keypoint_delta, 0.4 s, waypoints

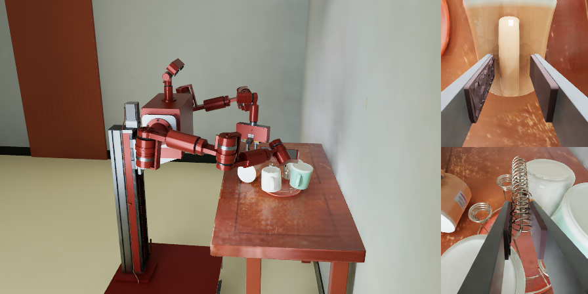R 282 705 1727, 22 58 79, 96 0 -27, 15. L 154 745 1884, -3 100 -6, -89 0 46, 31. Base. Head 0 42. Camera 854, 0 34 94, 100 0 0

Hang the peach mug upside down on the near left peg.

R500500500514500496485500505 L484503469558495544503495572 B500500500 E500500
